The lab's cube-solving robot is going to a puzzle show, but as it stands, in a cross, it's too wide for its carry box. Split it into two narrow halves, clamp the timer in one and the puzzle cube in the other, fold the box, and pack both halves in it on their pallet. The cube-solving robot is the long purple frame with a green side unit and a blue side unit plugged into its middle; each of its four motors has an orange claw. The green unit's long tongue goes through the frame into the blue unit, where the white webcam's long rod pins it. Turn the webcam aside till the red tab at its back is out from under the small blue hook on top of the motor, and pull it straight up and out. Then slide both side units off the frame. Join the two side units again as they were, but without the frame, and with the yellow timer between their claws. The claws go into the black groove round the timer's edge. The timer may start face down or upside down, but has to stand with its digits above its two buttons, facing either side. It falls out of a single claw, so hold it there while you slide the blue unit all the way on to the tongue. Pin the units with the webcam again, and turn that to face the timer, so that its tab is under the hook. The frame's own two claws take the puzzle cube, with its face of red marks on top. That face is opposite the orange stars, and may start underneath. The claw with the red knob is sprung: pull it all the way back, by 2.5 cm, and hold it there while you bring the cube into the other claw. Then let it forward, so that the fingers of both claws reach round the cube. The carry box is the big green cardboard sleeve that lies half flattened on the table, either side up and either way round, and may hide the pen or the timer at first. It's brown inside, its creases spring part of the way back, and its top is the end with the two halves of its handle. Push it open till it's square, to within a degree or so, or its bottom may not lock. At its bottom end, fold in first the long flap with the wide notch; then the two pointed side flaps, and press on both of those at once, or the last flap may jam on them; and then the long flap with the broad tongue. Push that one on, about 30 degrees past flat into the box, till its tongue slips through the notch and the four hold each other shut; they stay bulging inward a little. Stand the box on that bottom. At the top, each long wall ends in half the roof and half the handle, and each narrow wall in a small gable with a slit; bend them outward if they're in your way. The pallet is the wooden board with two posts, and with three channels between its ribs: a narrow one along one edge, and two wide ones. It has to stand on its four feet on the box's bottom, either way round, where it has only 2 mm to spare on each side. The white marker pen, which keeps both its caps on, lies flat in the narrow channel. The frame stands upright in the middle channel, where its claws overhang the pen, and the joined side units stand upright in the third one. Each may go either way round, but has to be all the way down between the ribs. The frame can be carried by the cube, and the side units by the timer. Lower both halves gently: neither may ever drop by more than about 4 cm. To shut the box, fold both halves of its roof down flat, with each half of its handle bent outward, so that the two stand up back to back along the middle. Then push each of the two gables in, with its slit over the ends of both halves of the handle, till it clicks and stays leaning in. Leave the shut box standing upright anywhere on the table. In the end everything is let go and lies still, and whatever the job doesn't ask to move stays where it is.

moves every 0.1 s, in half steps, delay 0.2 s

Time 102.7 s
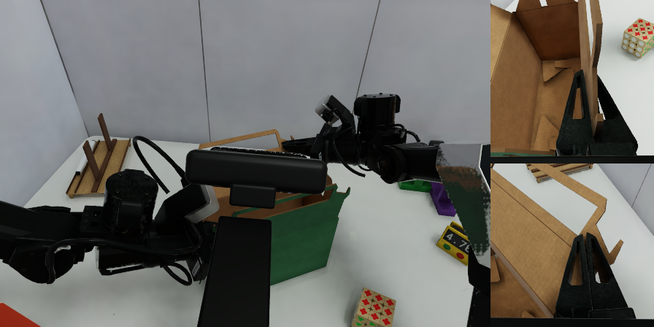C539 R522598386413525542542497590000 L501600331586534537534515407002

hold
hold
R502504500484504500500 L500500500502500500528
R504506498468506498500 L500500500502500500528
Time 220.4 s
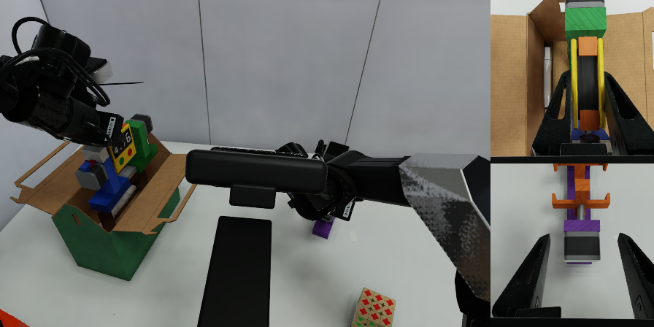C539 R545619370536563569589499455056 L444583371518573566596501473024

R520508498497506490500 L507470511513500492490
R520508498497504490500 L507472511513500492490
R520508498497504490500 L507470511513502494490
R520510498497504492500 L507470509513502494490
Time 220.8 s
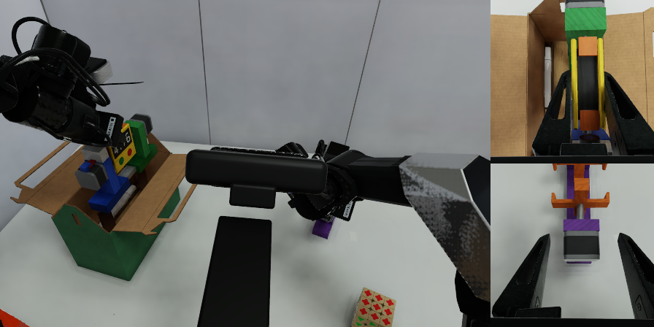C539 R545619370536564568589499454056 L444583371518573566596501473024

R520510498497506492500 L507468509513500494490
R520510498497506490500 L507468509513500494490
R520510496497504490500 L507468509513500492490
R520510496497504490500 L507470511513500492490
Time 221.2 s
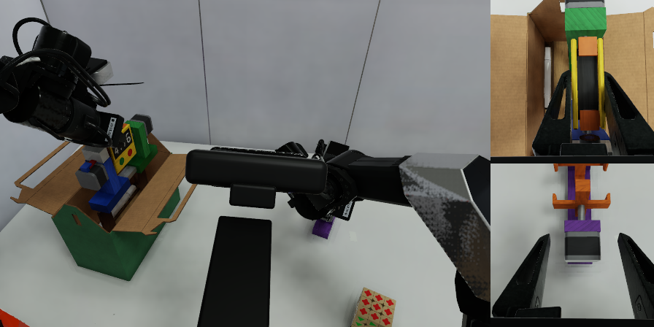C539 R544619370536563569589500454056 L444583371518573566596501473024

R520510496497504490500 L507470509513502494490
R520510498495504491500 L507468509513502494490
R520510498495504491500 L507468509513500492490
R525524507497504492500 L511478509511500495490
R528538515497504492500 L517486508512502497490
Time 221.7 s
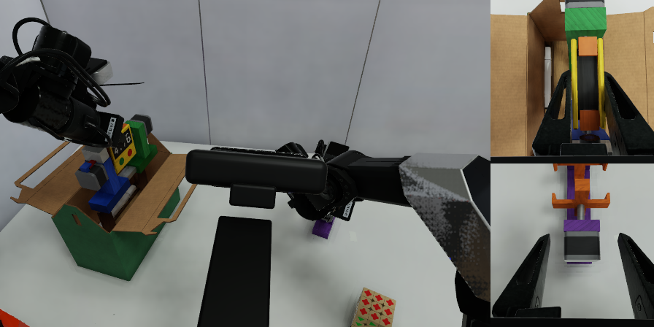C539 R545619370536563569589499455056 L444583371517573566596501473024

R534548518495504493500 L519494508512502497490
R536550518493504493500 L519498508513502494490
R536554518493504493500 L515498510515502492490
R536554518493504493500 L514500512517502492490
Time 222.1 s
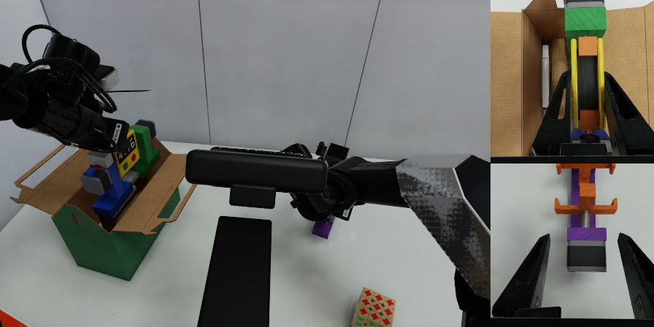C539 R545623374533563570590501456056 L445587371517574565596502473024

R531542508493506491500 L511508511517502494490
R528528499493506491500 L509518509515502494490
R524518495495506491460 L507524507513500494490
R522514495495506493460 L507524507513500494490
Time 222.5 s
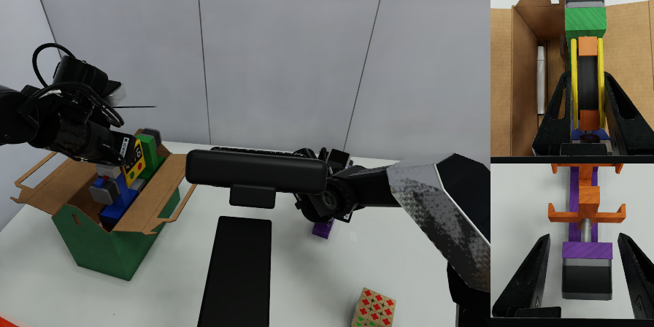C539 R547629377533564570590501457056 L446593372518572567596502472024

R522514495495506493460 L507522509513500494490
R522514495495504493465 L507522509513500494490
R524516483493488493465 L507522511514500496490
R527518473493472493465 L509524511514502496490
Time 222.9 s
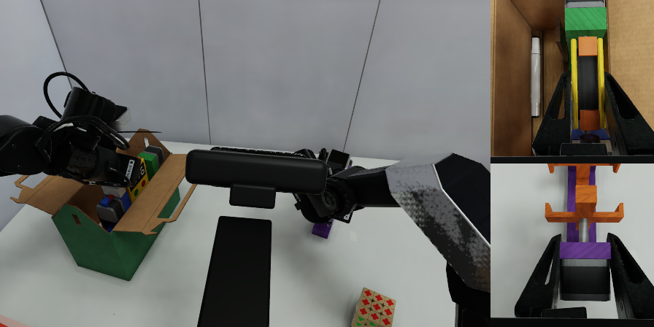C539 R548629377533563570590501457037 L446603371517573567596503472024

R532522462493466493490 L509502511513502494490
R537522457491466493490 L509482511513500494490
R539524457491466493490 L512466515515500492490
R539524459491468493490 L512464517515500492490
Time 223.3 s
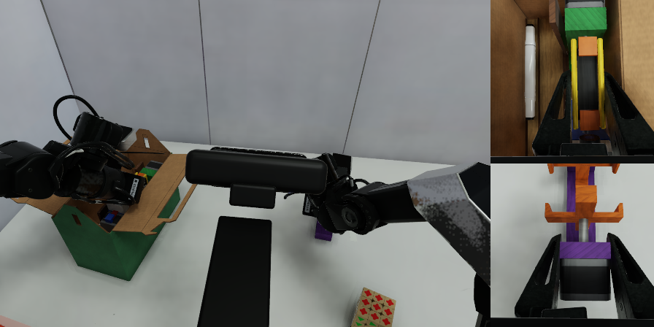C539 R547629376519563575597500475036 L446613371516573566596505472024

R538526461491468495490 L510466515513502492490
R538526463489468495490 L510466515513502492490
R538526465489468493490 L510466515513500492490
R536526467489468493490 L510466515513500492490
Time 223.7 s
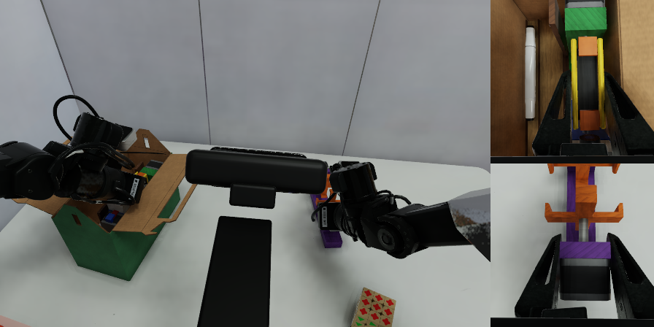C539 R549629370494563578600500508036 L446613371516573567596505472024

R533526470489468495490 L510466515513500492490
R533526472490470497490 L510466515513500494490
R533526474490470497490 L510466515513500494490
R533526474489470495490 L508466515513500492490
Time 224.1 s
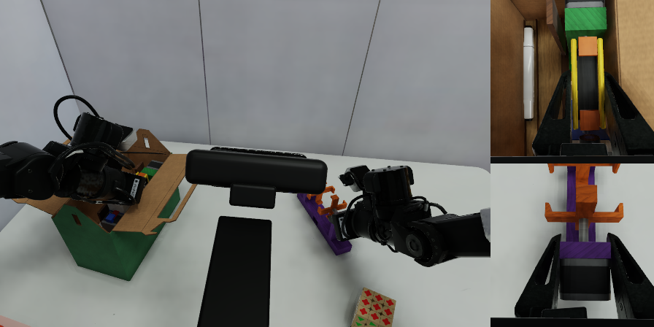C539 R551629366472563572593500537036 L446613371517573567596504471024

R532526478489470495490 L510466515513500492490
R530526480487470495490 L510466515513500492490
R526522483488468497490 L510466515513500492490
R520522485488468497490 L510464515513500492490
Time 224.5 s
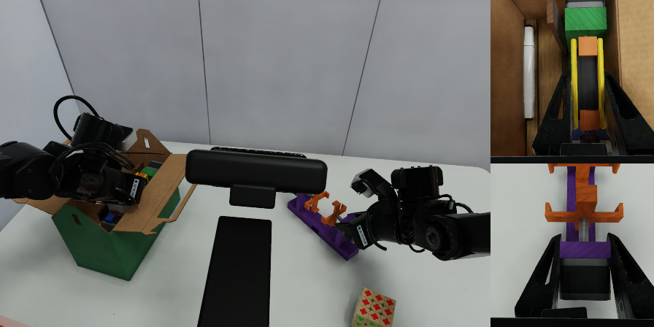C539 R553629362453563562579499561036 L446613370516573566596505471024

R519520488490468497490 L510466515513500492490
R519520490490468497490 L510464515515500492490
R517520492488468499490 L510464517515500492490
R515518494488470497490 L510466515513500492490
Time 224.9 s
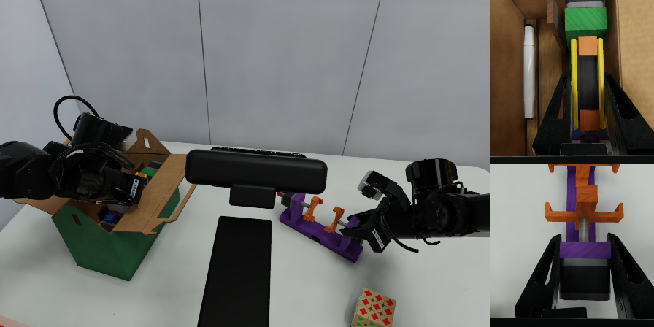C539 R554629360438563546558498582036 L446613370516573566596505471024

R513518494488470497490 L510466515513500494490
R513516494490468497490 L510466515513500494490
R507516491488466499490 L510466517513500492490
R505514493488466499490 L510466517513500492490
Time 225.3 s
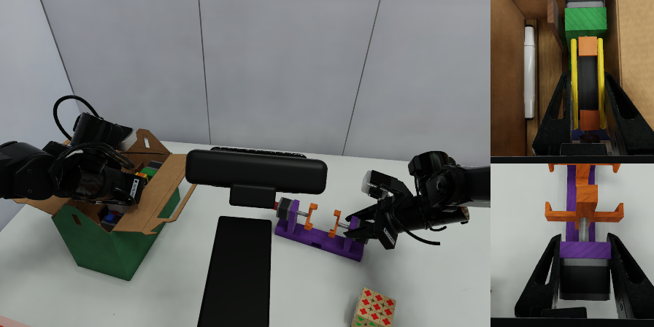C539 R554629359428564528534498594036 L446613370516573567596505472024

R505514495488464497490 L510466517513502492490
R506512497488464497490 L510466515513502492490
R508512497488480497490 L510466515513500492490
R507514495490496497490 L510466517515500492490
